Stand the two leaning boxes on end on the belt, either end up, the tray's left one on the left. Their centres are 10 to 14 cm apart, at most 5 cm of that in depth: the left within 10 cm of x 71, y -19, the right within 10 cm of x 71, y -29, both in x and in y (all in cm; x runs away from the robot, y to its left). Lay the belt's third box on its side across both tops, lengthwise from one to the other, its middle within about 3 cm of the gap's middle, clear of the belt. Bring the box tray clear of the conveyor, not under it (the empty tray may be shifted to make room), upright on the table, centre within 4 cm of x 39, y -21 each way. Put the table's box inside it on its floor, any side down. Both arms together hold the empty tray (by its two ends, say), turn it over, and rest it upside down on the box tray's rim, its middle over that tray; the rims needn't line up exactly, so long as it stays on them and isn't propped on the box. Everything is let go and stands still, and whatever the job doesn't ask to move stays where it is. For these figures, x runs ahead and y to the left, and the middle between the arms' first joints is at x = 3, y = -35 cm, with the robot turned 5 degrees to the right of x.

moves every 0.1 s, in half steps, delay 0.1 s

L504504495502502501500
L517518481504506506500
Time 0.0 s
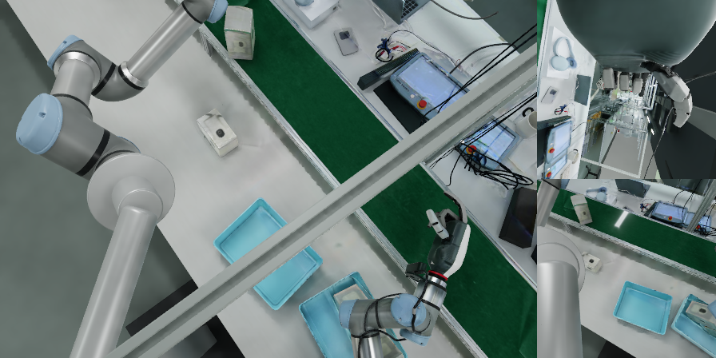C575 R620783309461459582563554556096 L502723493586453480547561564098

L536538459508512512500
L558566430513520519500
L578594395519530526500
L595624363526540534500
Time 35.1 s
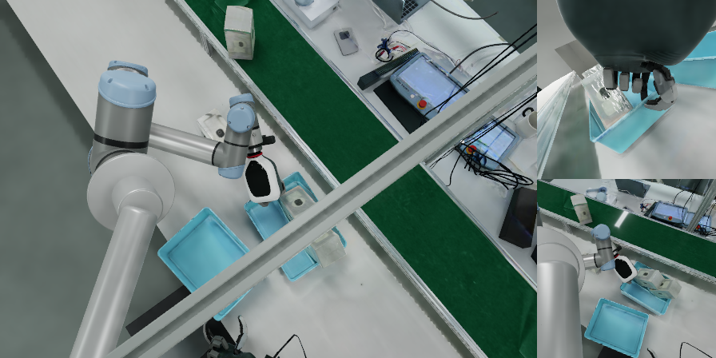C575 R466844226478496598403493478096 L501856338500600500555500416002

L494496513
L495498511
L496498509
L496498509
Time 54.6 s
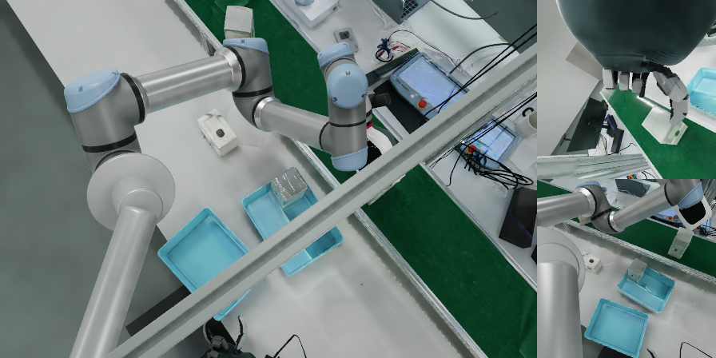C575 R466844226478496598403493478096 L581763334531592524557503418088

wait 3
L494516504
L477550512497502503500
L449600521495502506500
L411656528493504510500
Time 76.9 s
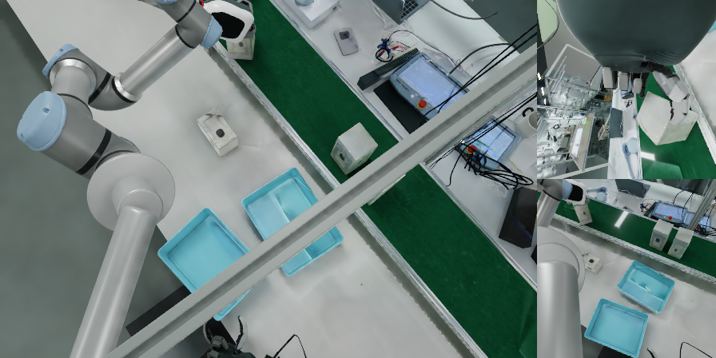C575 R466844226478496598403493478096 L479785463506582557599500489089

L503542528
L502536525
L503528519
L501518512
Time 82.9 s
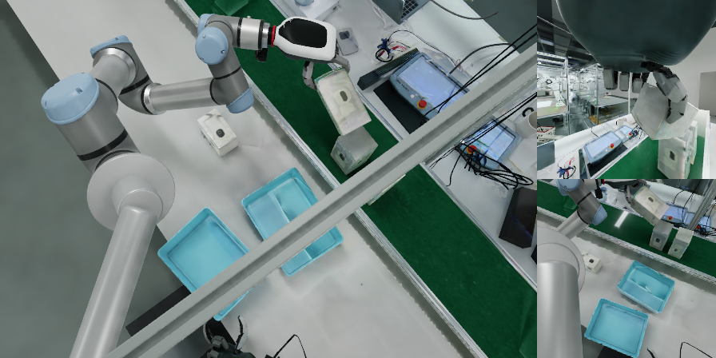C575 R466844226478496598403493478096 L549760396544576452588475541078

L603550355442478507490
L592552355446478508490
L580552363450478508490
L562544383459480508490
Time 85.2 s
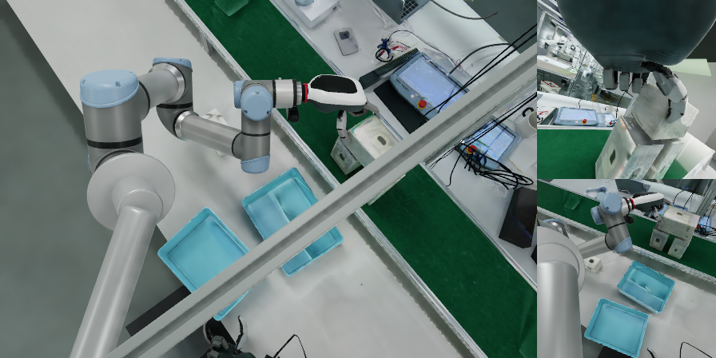C575 R466844226478496598403493478096 L569775365550555433580500560078

L501516503
L501510503
L501508503498500499525
L501506503498500499525
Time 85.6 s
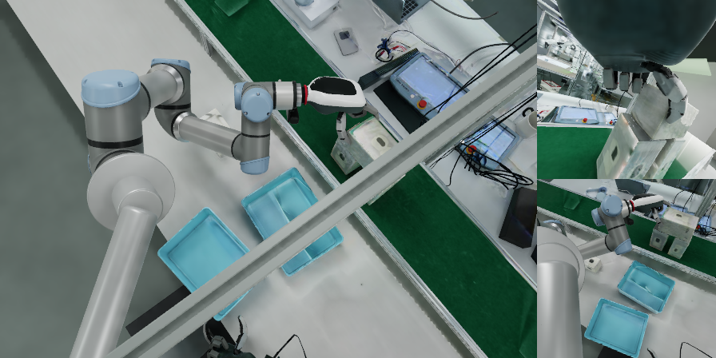C575 R466844226478496598403493478096 L569777365550555433580500560078

L499506502500500500520
L499504502499500502506
hold
hold
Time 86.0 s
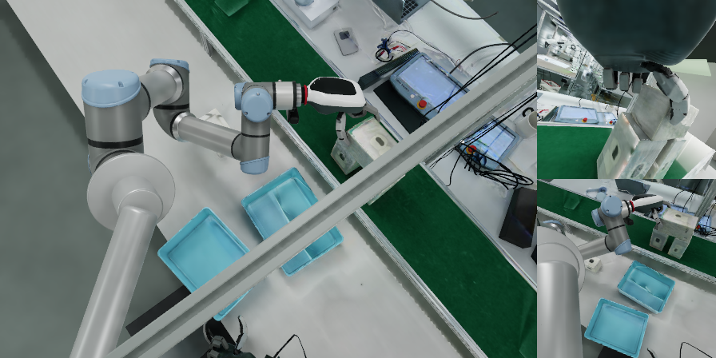C575 R466844226478496598403493478096 L569778365550555433580501560088

hold
L502494501
L504490502
L504488502
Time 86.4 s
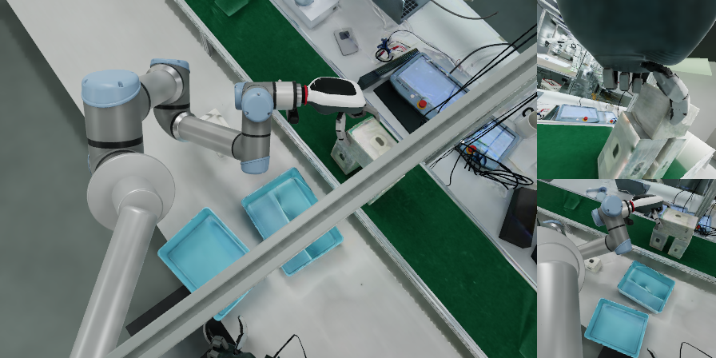C575 R466844226478496598403493478096 L569779365550555433580501560088

L502486501
L502486501
L502486501
L500486500
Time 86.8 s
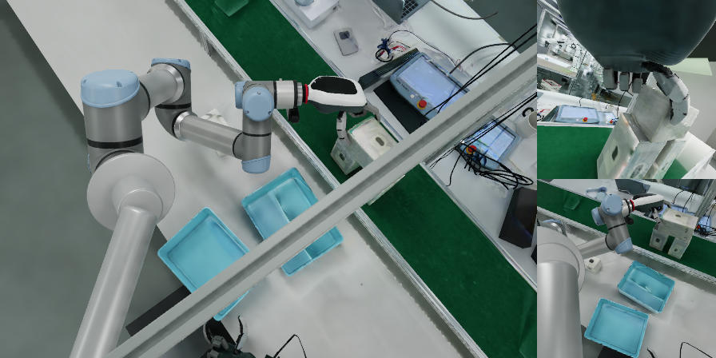C575 R466844226478496598403493478096 L570777365549555433580501560088

L500486500
L500486500
L500484500
L500484500
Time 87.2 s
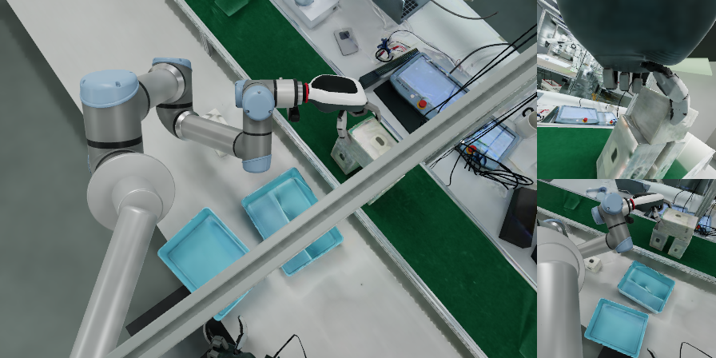C575 R466844226478496598403493478096 L570776365549556433580502560088

L500484500
L500484500
L500484500
L500484500
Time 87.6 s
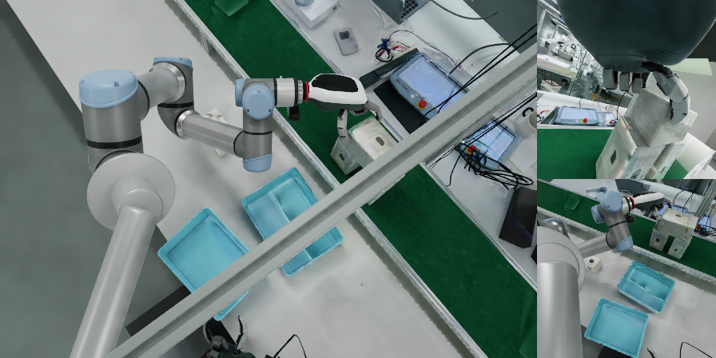C575 R466844226478496598403493478096 L570775365549556433580502560088

L499484497
L499484497
L499484497
L501484498
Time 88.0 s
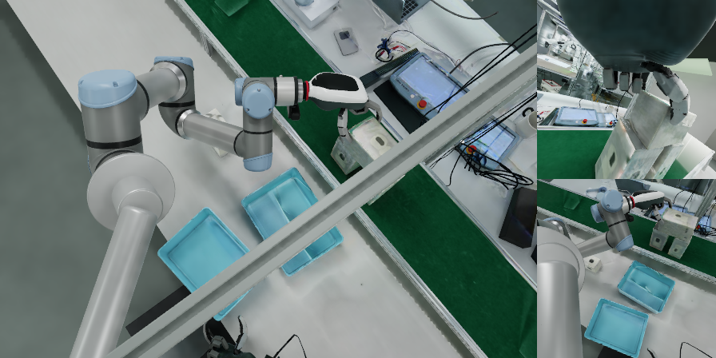C575 R466844226478496598403493478096 L570773365549556433580502560088

L500484500
L500484500
L500484500
L500484500
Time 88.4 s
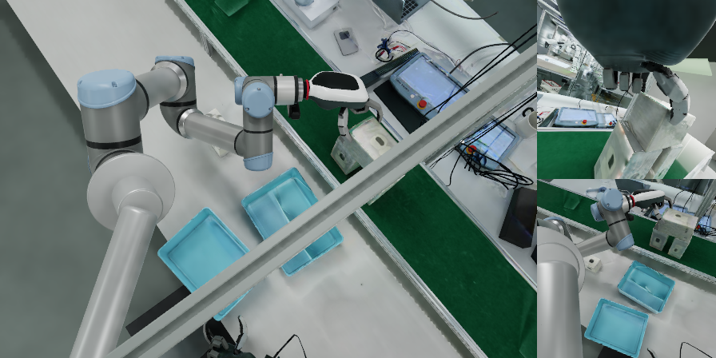C575 R466844226478496598403493478096 L570772365549555433580502560089

L501484498
L499484497
L499484497
L498480499
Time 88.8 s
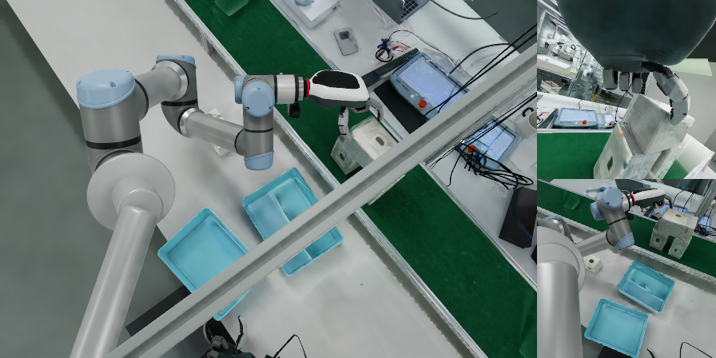C575 R466844226478496598403493478096 L570770365549555433580502560089

L500478500
L500466500
L500458500
L501438498
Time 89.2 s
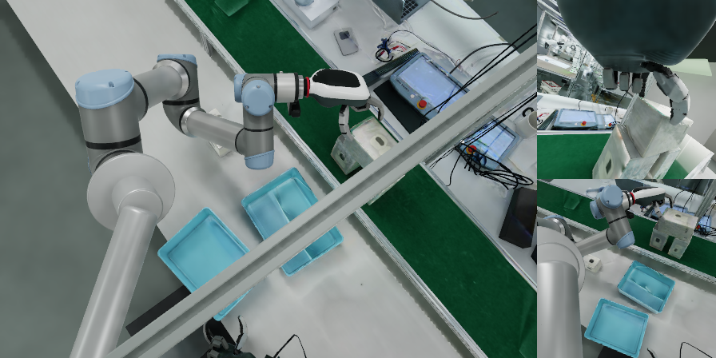C575 R466844226478496598403493478096 L570768365549555433580502560089

L499424497
L475406491499502482500
L451394487500506465500
L429386481501508450500
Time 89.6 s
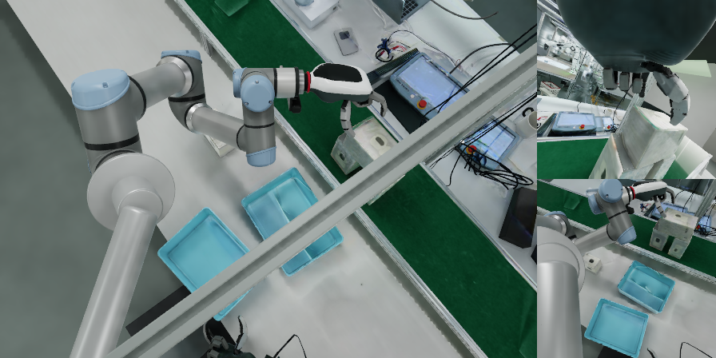C575 R466844226478496598403493478096 L569760365550555433580500560089

L415382479500510441500
L406380475501510435500
L403380472499512434500
L399378472500512432500
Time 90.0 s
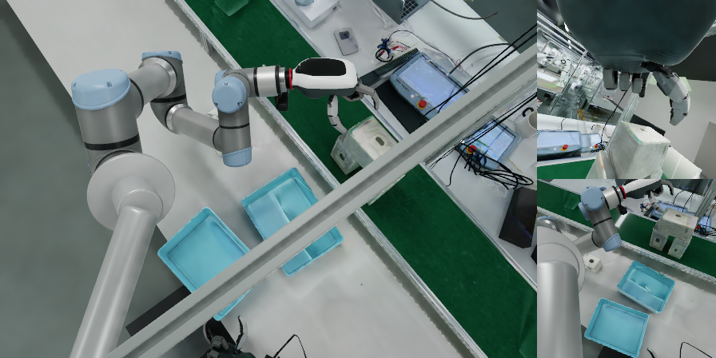C575 R466844226478496598403493478096 L560746363559543431580482557089

L399376472498512431500
L420404477500508447500
L444432483499506464500
L466460489498504479500
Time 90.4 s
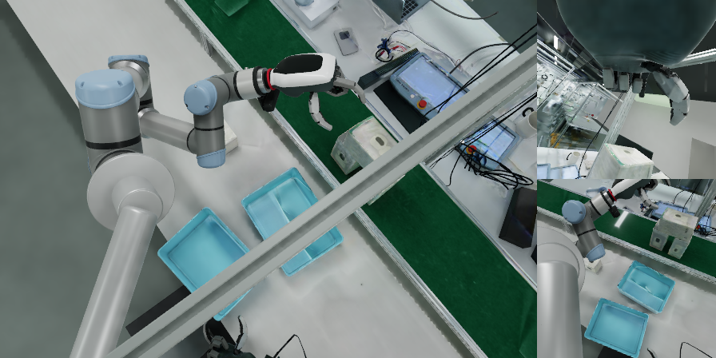C575 R466844226478496598403493478096 L549733360565526428575461553089

L483478494499502488500
L491488496
L495494498
L497496497
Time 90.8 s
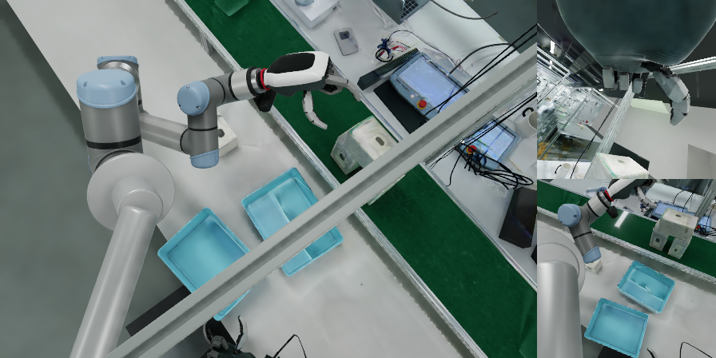C575 R466844226478496598403493478096 L546729359565522427573456553089

hold
hold
hold
hold
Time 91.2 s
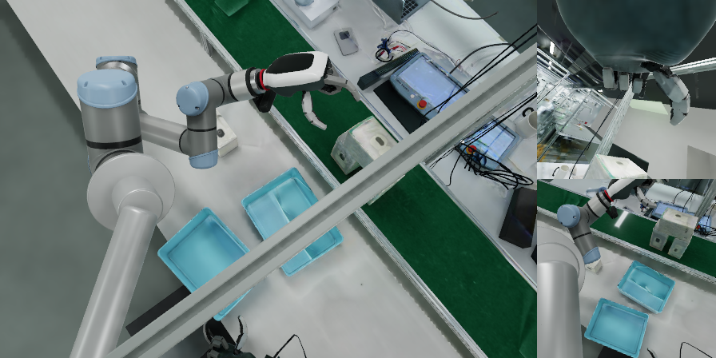C575 R466844226478496598403493478096 L546729359566521427572456553089

hold
L501516507500498504500
L499554522504494511500
L493614545509490519500
L478688573516482533500
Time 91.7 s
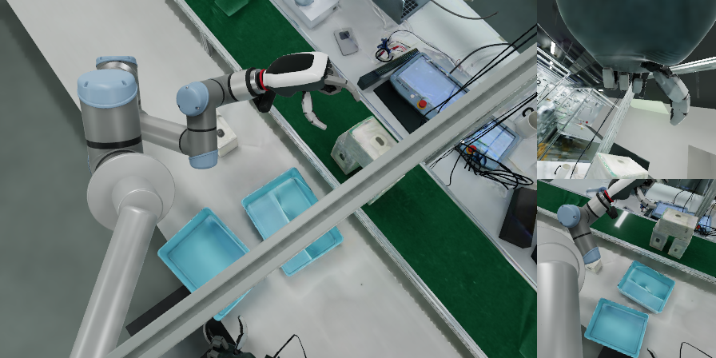C575 R466844226478496598403493478096 L546731360566522428573457553089

L452760601523478546500
L455722585519482540500
L422766601524480548500
L433700575519486535500
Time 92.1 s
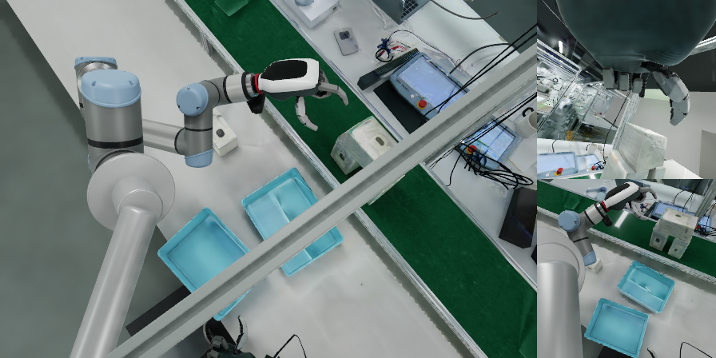C575 R466844226478496598403493478096 L542756370567537435574464556089

L392748594525484546500
L410690573519488535500
L357740593527486547500
L382686572520490538500
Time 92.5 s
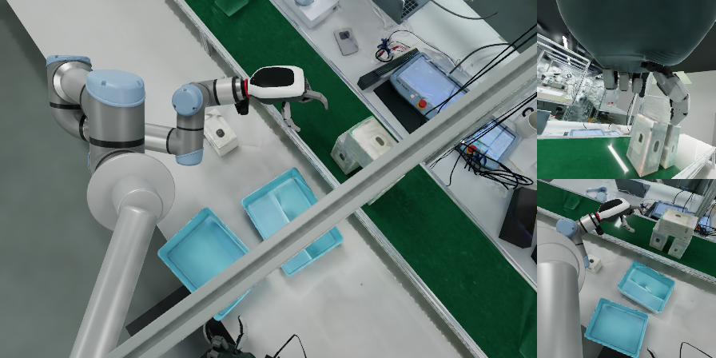C575 R466844226478496598403493478096 L532782380563554444576472558089

L324728589528488550500
L357674569522492539500
L298704587530492551500
L338652567524494539500
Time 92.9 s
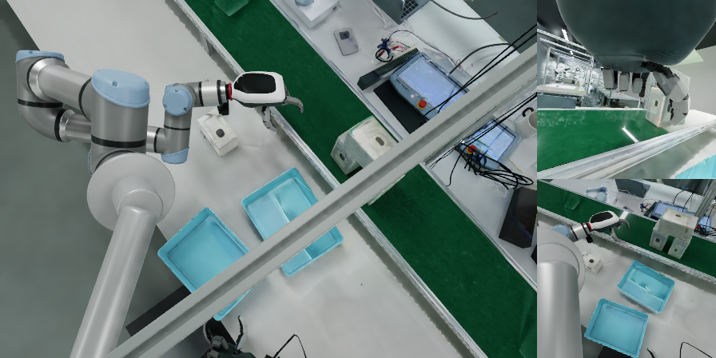C575 R466844226478496598403493478096 L515807389554570453578480559089

L283672582529496548500
L330628561522498539500
L281638572528498545500
L330600555519500535500
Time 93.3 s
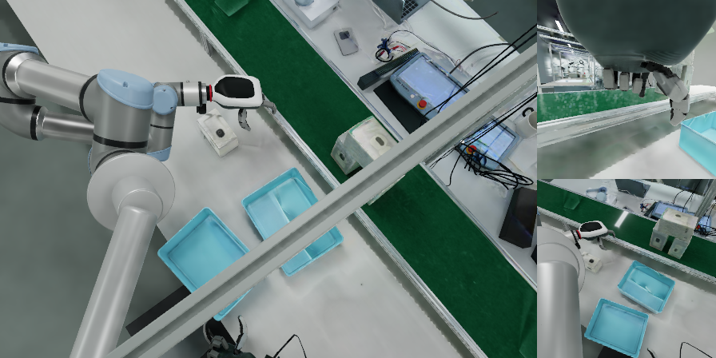C575 R466844226478496598403493478096 L493827398541583462580487559089

L293602565523500541500
L279590567525502542500
L278578564525502542500
L311558553519502535500
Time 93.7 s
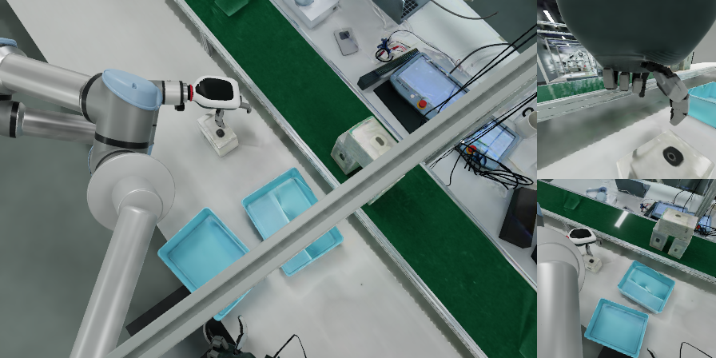C575 R466844226478496598403493478096 L470839405527592471581495558089

L367536537513502524500
L419520523509502515500
L456510511505500509500
L478506505
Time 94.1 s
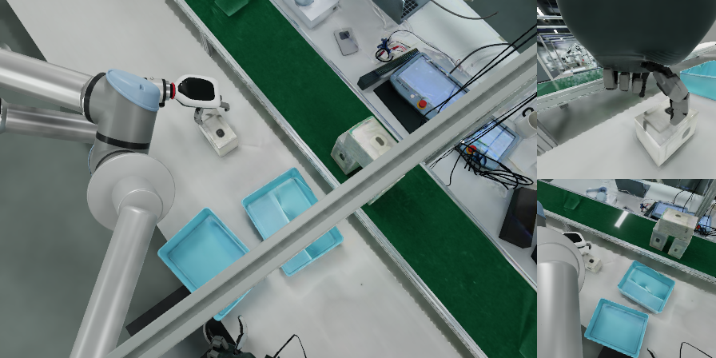C575 R466844226478496598403493478096 L452844410516596477582501557089

L488504503
L492502503
hold
hold
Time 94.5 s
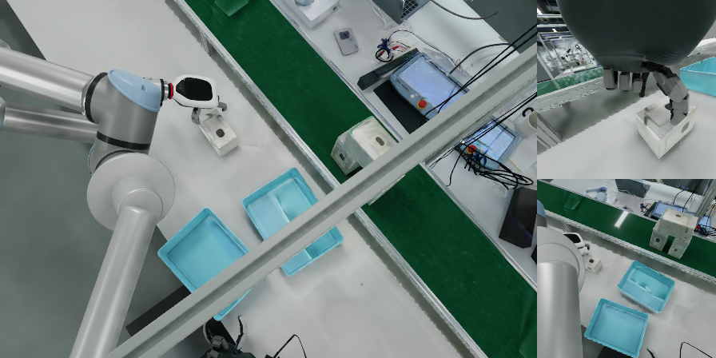C575 R466844226478496598403493478096 L450845411514596478582502558089

hold
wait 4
L507506490
L511514481
L513516477
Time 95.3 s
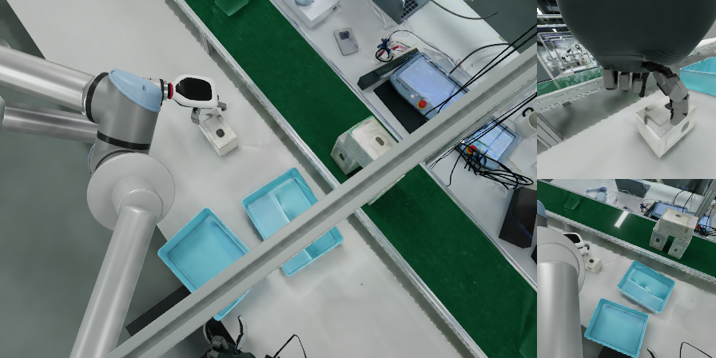C575 R466844226478496598403493478096 L450845411514596478582502558089

L510526478
L508534482
L507540485
L505544489
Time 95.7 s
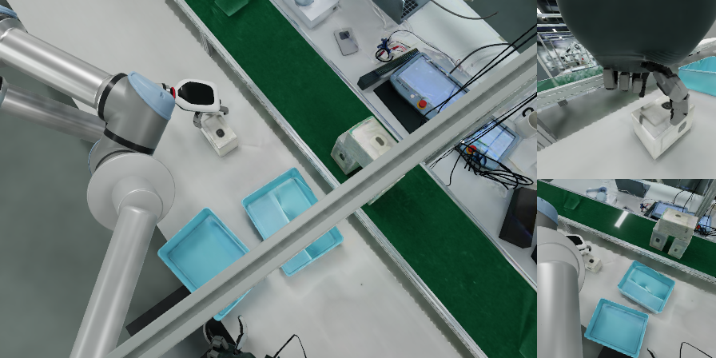C575 R466844226478496598403493478096 L452848408514596478582501558089

L503542493
L503542493
L503544493
L503546493
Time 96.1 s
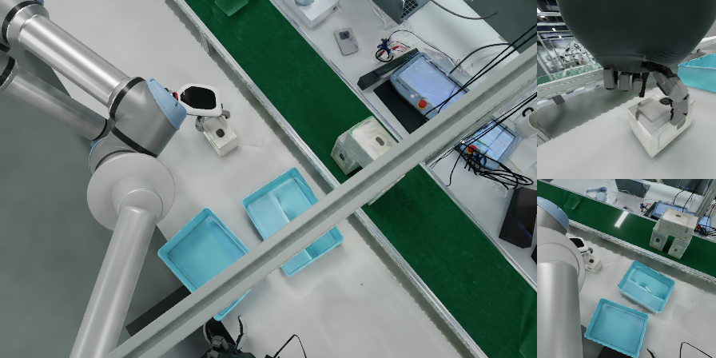C575 R466844226478496598403493478096 L452853406514596477582501558089

L503548493
L502544495
L502532495
L502522496
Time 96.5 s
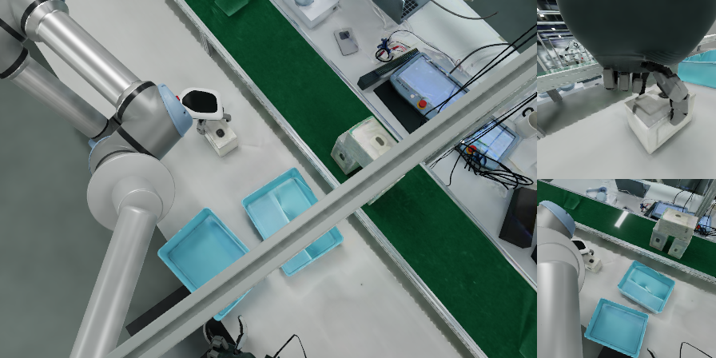C575 R466844226478496598403493478096 L453858405514596478582502558089

L501512498
L500508500
L500504500
hold
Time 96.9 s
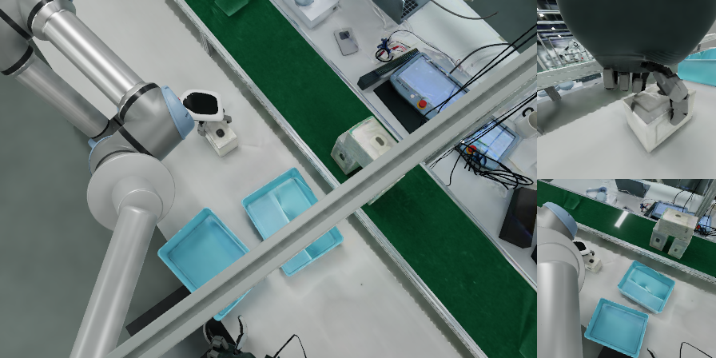C575 R466844226478496598403493478096 L453860405514596478582502558089

hold
hold
L500500500502500501462
L500500500502500501462
L500500500502500501480
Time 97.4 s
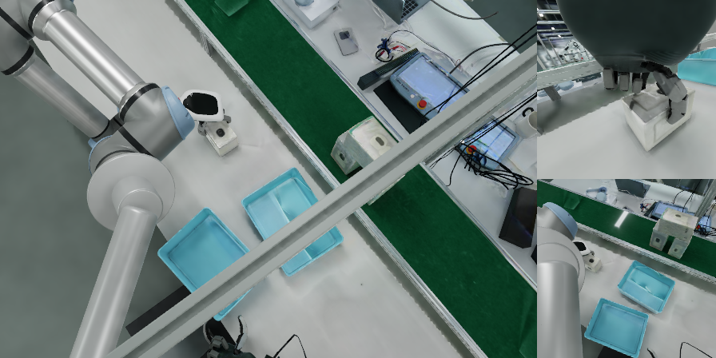C575 R466844226478496598403493478096 L453860405514597478582502558079

L500498500502500501485
L500498500500500500485
L500498500500500500485
L498486499
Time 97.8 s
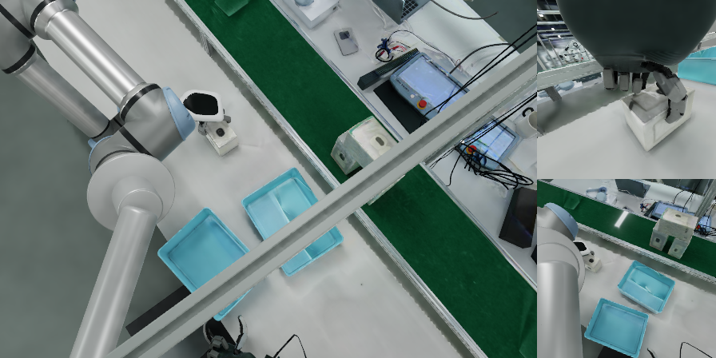C575 R466844226478496598403493478096 L453860405514597478582501558076

L497476501
L497448501
L499424502
L515404482497508501490
L516412479497510501490
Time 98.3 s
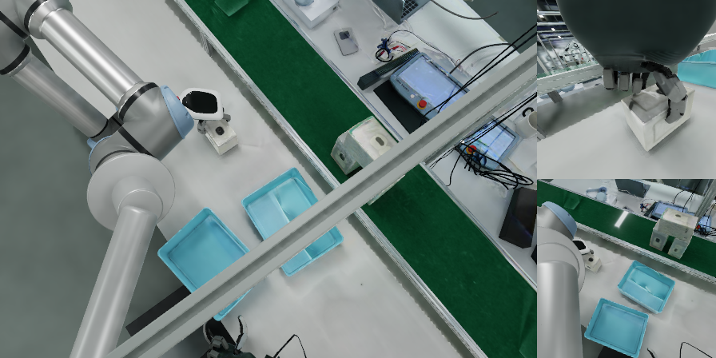C575 R466844226478496598403493478096 L453856405514597478582501558076

L534398458495520502490
L549386441493528501490
L561372429493534501490
L569358421492540503490
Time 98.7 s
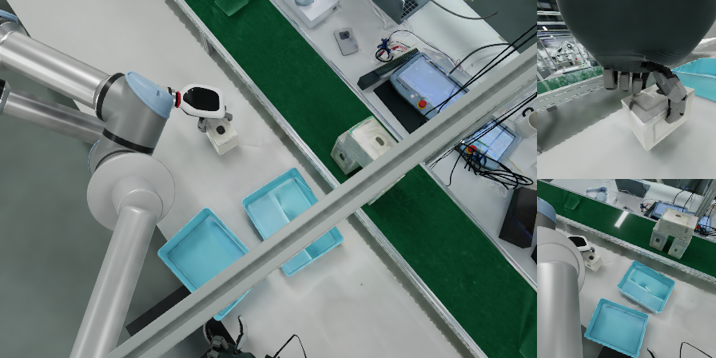C575 R466844226478496598403493478096 L457844401511596475585503552076

L570352418492542503490
L553382436493532501490
L551382435493532501490
L552380434493534501490
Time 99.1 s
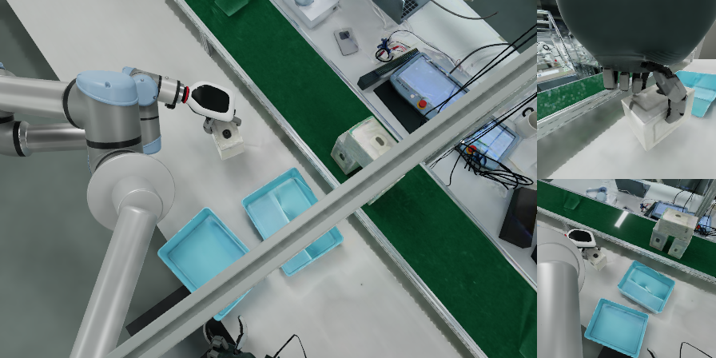C575 R466844226478496598403493478096 L465829391506595471593505538076

L540406446495526502490
L528432462497520501490
L514458478499512502490
L505478489499506502490
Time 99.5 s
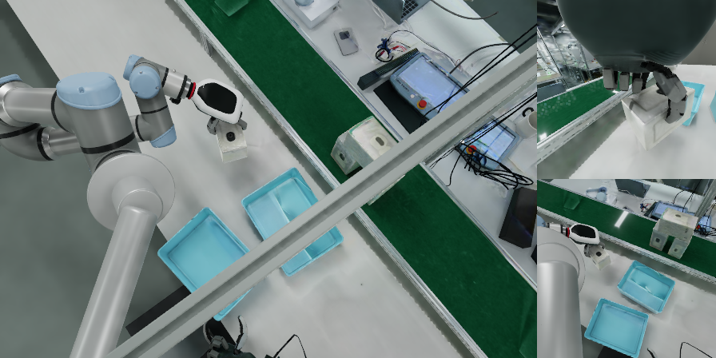C575 R466844226478496598403493478096 L470818385502595468596507527076

L502488495
L500492496
L499496497
hold
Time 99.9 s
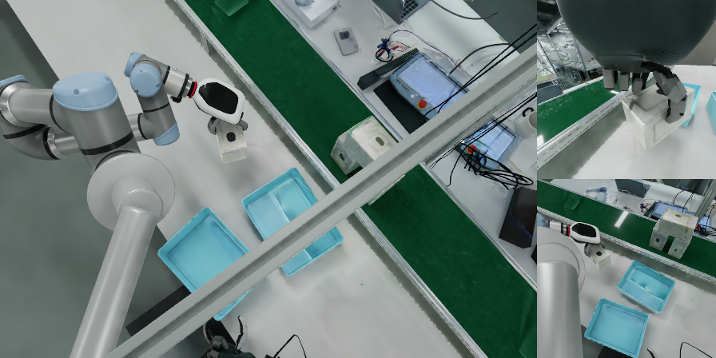C575 R466844226478496598403493478096 L471816384501595468597507525076

hold
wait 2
L507506499501502498490
L534514489503510499490
L569526470504520500490
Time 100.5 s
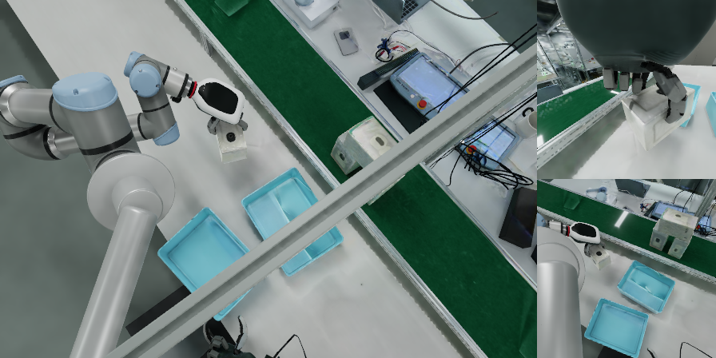C575 R466844226478496598403493478096 L471815383501595468597507525076

L611542443506534501490
L652554406509546500490
L686562365510556498490
L707564319511564496490
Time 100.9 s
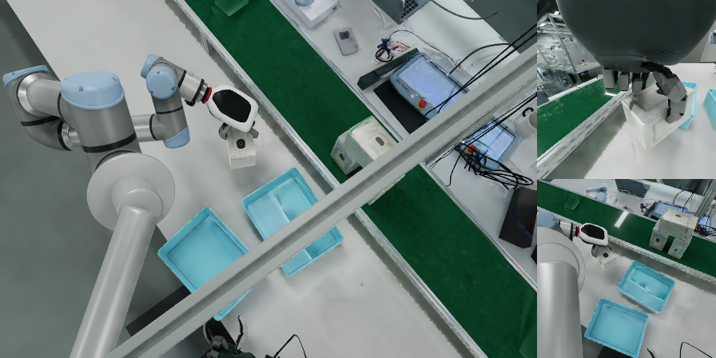C575 R466844226478496598403493478096 L483819378497595470599507513076

L662550345506550496490
L662544312505552494490
L654534286503552493490
L617524324502542495490
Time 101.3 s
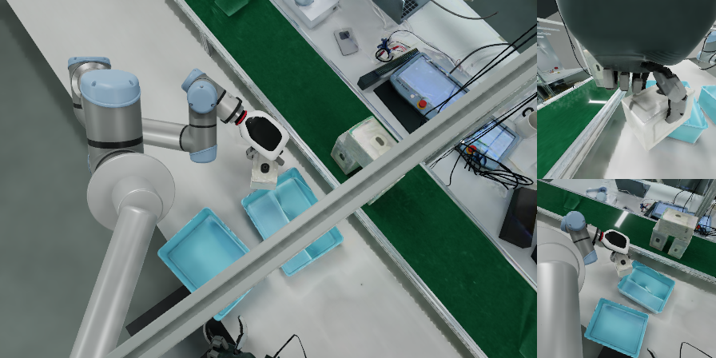C575 R466844226478496598403493478096 L504826358493596475599505490076

L614518301501544492490
L598508297500542491490
L587502302500538491490
L567498333499530493490
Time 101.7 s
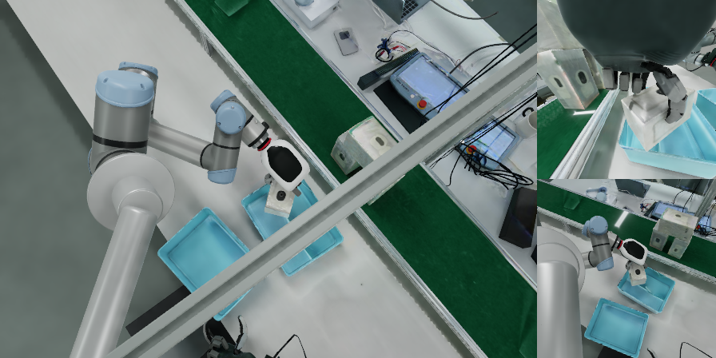C575 R466844226478496598403493478096 L519828335491597477596502471076

L545496382498520495490
L526498428499512497490
L513500462501506498490
L506500481
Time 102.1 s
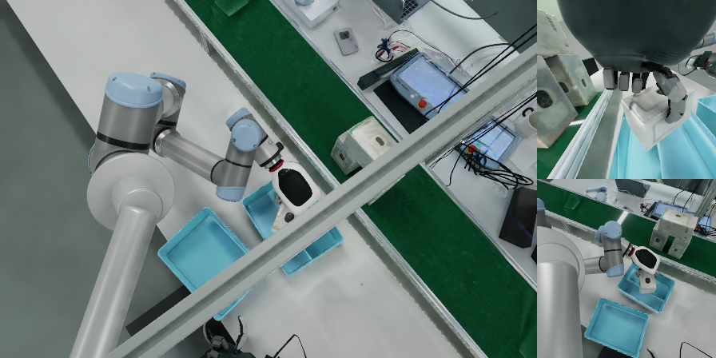C575 R466844226478496598403493478096 L525828319491597477592499462076

L504502491
L502502495
hold
hold
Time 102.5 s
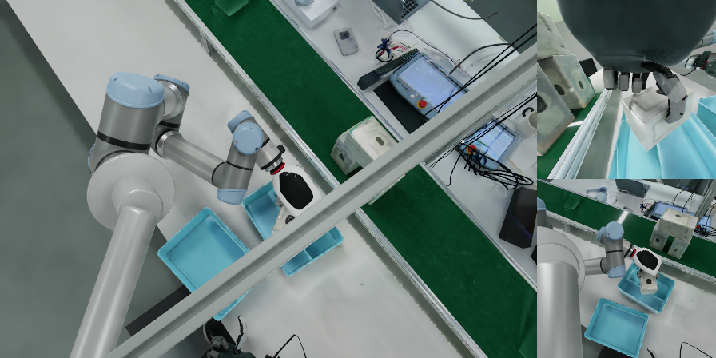C575 R466844226478496598403493478096 L526828317492597478592499461076

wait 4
L499510502
L499522502
L499534502
L499544502
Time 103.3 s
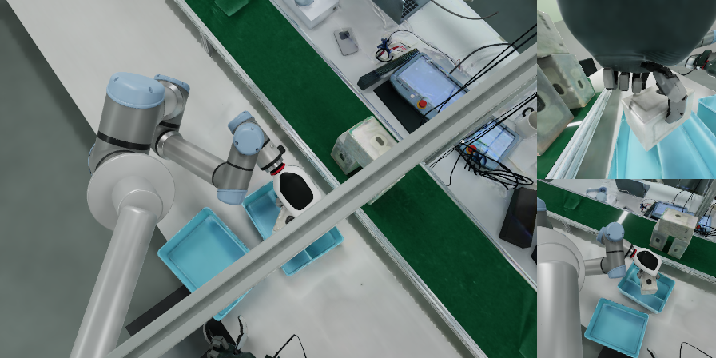C575 R466844226478496598403493478096 L526829317491597478592499461076

L500548500
L500550500
L500548500
L500548500499500502490
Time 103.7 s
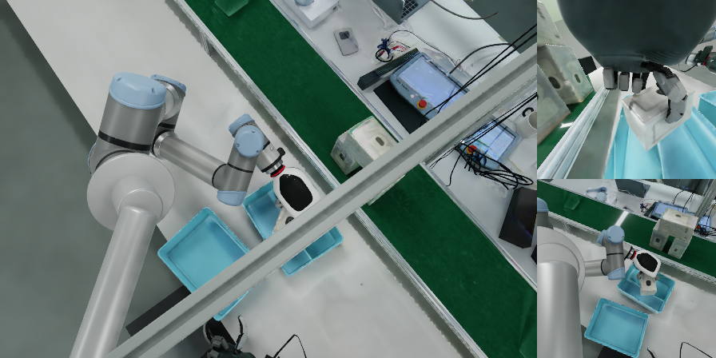C575 R466844226478496598403493478096 L526835317491597478592499461076

L500548500
L498548499
L498550499
L498550499
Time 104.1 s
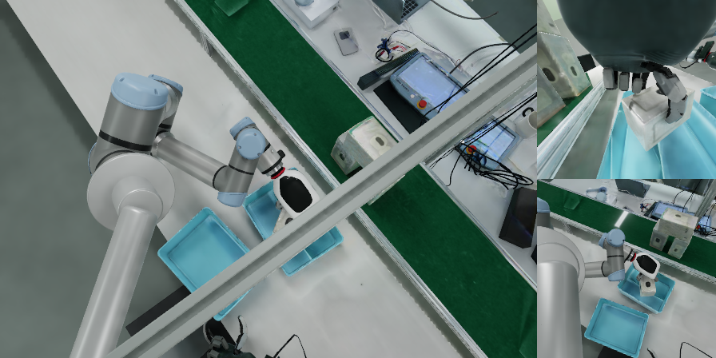C575 R466844226478496598403493478096 L526840317491597477592500461076

L500550500
L499548502
L499548502
L499548502
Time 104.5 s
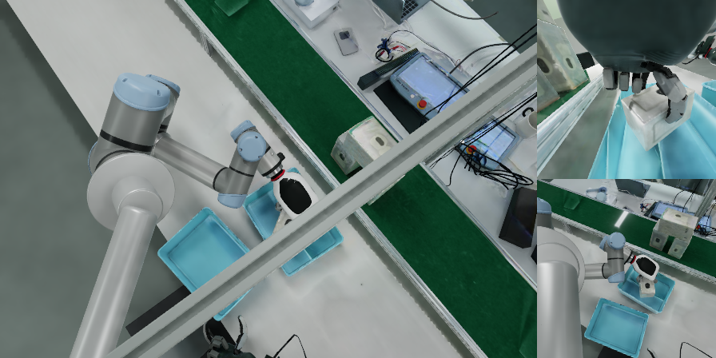C575 R466844226478496598403493478096 L526846317491597477592500461076

L500550500
L498550499
L498550499
L498550499
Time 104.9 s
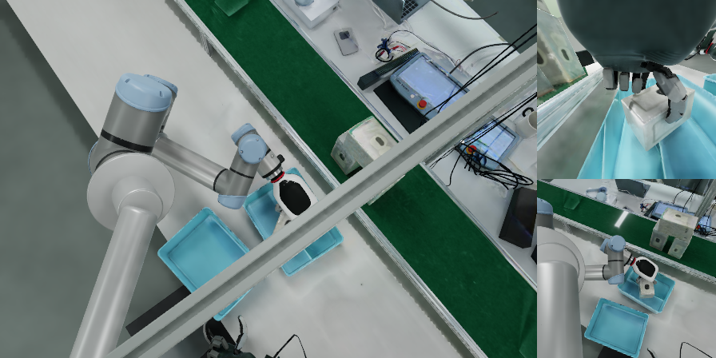C575 R466844226478496598403493478096 L526852317491597477592500461076

L500548500
L500536500
L500524500
L500514500
